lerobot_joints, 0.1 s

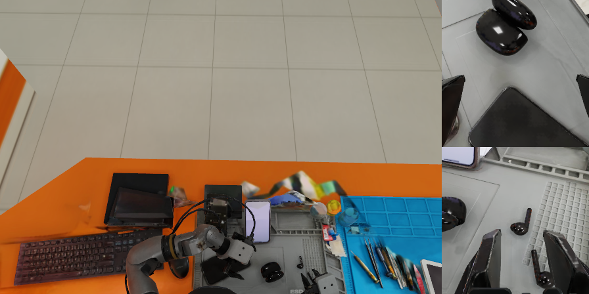R joints 40 -22 -45 -43 25 37 55, 158 -253 56, 77 29 -57, 34 -94 -3, 32. L joints -67 36 -60 -17 -36 43 -54, 186 -75 62, -30 -67 -68, -91 42 -1, 82. Camera 30 -11 1066, 47 2 -88, 3 -100 -1
{"right_j1.pos": 40.3, "right_j2.pos": -21.5, "right_j3.pos": -44.9, "right_j4.pos": -42.8, "right_j5.pos": 25.0, "right_j6.pos": 36.6, "right_j7.pos": 55.0, "right_grip.pos": 39, "left_j1.pos": -66.5, "left_j2.pos": 35.7, "left_j3.pos": -59.5, "left_j4.pos": -17.5, "left_j5.pos": -35.7, "left_j6.pos": 43.3, "left_j7.pos": -53.7, "left_grip.pos": 100}

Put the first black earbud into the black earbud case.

{"right_j1.pos": 41.4, "right_j2.pos": -20.4, "right_j3.pos": -43.4, "right_j4.pos": -42.6, "right_j5.pos": 23.9, "right_j6.pos": 34.6, "right_j7.pos": 53.9, "right_grip.pos": 38, "left_j1.pos": -70.7, "left_j2.pos": 29.3, "left_j3.pos": -63.7, "left_j4.pos": -7.5, "left_j5.pos": -31.3, "left_j6.pos": 35.6, "left_j7.pos": -60.5, "left_grip.pos": 100}
